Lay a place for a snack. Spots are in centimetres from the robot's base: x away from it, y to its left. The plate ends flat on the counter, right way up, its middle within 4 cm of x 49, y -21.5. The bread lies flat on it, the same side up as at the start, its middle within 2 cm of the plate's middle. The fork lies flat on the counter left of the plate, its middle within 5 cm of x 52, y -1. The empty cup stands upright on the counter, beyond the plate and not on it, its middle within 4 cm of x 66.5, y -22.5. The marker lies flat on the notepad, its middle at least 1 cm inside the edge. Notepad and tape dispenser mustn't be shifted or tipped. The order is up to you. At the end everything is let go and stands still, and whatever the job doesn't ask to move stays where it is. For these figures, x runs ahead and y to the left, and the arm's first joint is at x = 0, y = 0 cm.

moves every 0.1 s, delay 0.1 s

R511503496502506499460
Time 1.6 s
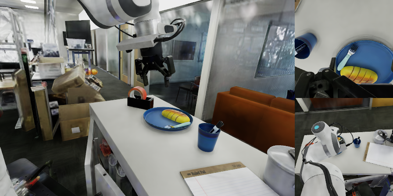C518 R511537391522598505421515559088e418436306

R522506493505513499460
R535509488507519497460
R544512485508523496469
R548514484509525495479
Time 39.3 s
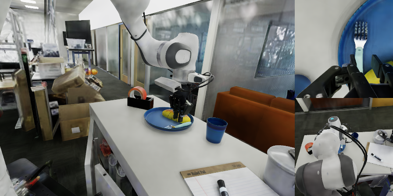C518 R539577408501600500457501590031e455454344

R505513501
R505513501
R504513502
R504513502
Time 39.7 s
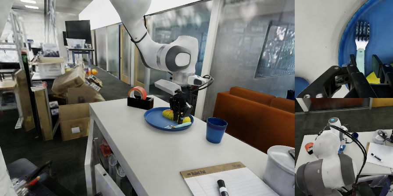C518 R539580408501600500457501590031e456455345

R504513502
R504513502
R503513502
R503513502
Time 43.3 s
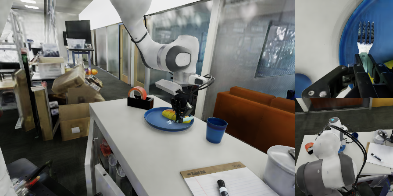C518 R541578408503600501457501590015e455455345

R496493498
R496493498
R497493499
R499493500
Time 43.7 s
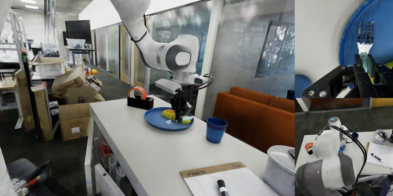C518 R539577408502600500457501590015e455454344

R500495500
R501498500
hold
R502502501
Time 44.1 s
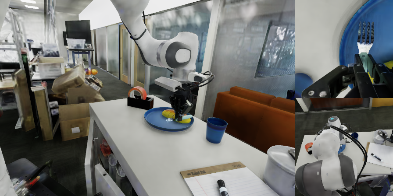C518 R539576408502600499457501590015e454453344

R501502501
R501502501
R501502501
R501502501
R501502502
R501502501
R501502501
R502502501
R502501501
R502500502
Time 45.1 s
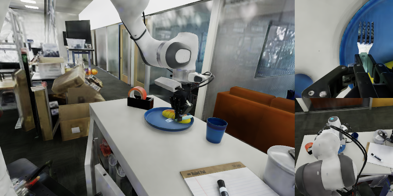C518 R539576407502600499457502590015e454454344

R502500501
hold
hold
hold
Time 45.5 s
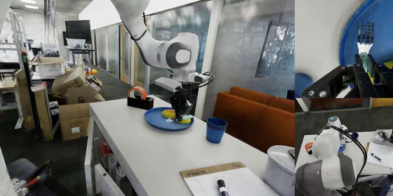C518 R539576408502600499457502590015e454454344

hold
R486495503500494500490
R472490506500488500490
R471489506500487501490
R460486506501484501490
R454483503501481501490
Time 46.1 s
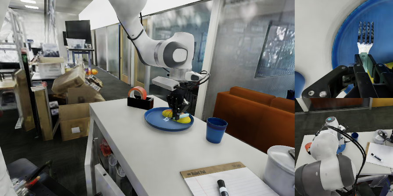C518 R535575411502600499449502586015e452453344

R453483500501481501490
R448484501501480501490
R446486501501479501490
R449489500501481500490
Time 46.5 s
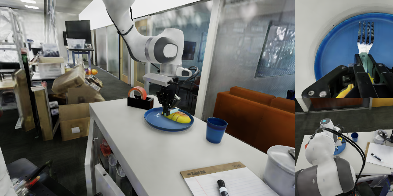C518 R523572415501600499434502575015e447449342

R448493500501480500490
R448496500501479500490
R453497500502480500490
R453502501502479499490
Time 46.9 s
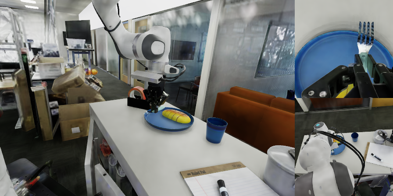C518 R509571417500600498421501562015e442446340

R452505502502479499490
R456507502502480499490
R456511502502480499490
R459513501503480499490
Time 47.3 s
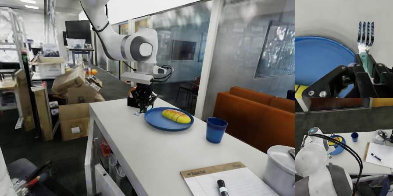C518 R497574419500600498411501546015e439445339

R462514500503481499490
R473509498503486499490
R479509497502489499490
R484509497502491499490
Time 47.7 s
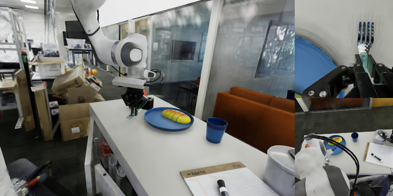C518 R488579421500600499406500534015e438444340

R486510497502492499490
R486511498502493499490
R488511499502494499490
R490509500502495499490
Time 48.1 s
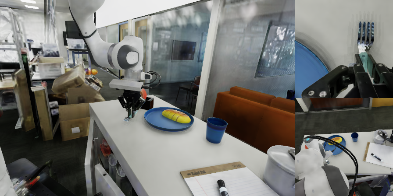C518 R485582421500600499404501529015e437445340

R493509500502496500490
R495509499502496500490
R497510499502497500490
R497511499502497499490
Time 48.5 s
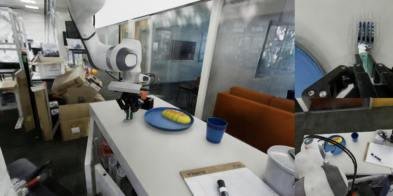C518 R483584421500600498404500527015e438445341

R497508499502498499490
R497505499502498499490
R497502499502498500517
R497501499502498499517
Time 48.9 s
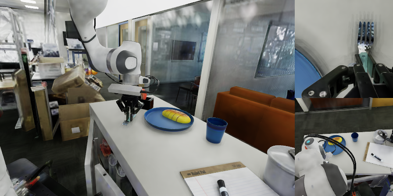C518 R483586421500600498404501527015e438446342

R497501499502498499517
R497501498502498500508
R497500497
R498498498
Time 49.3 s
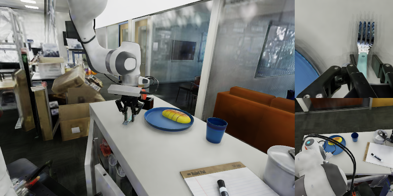C518 R483587421501600500403501525032e438446342

R498498498
R498498498
R499498498
R500498499
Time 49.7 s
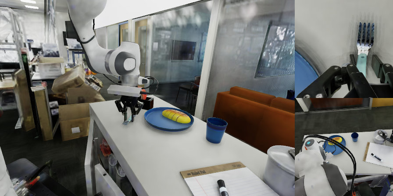C518 R483587421501600500403501524032e438446342

hold
hold
hold
hold
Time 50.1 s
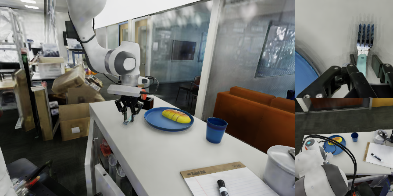C518 R483586420501600501403500525032e438445342

hold
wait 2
R500489500
R500477500
R501467500498497494500
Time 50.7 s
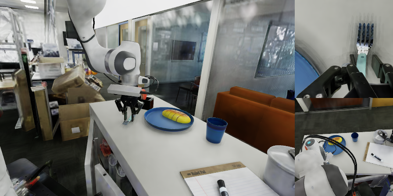C518 R483585421501600501403500525032e437445340

R501461499496493488500
R510465501495490482492
R517472503495489478492
R523485504495490478494
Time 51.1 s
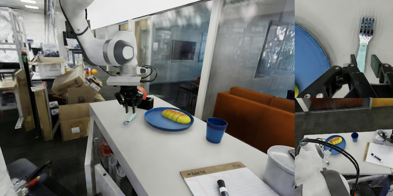C518 R485574423514599500402514515024e433442336

R526495504496492480500
R525502505497493483500
R519504506499496488500
R516507508500496490500
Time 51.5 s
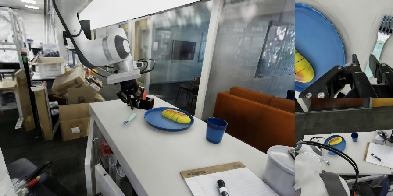C518 R492572422530595498405530506024e432442336

R514509509500497491500
R514510509500497491500
R513510509500497492500
R513510510500497492500
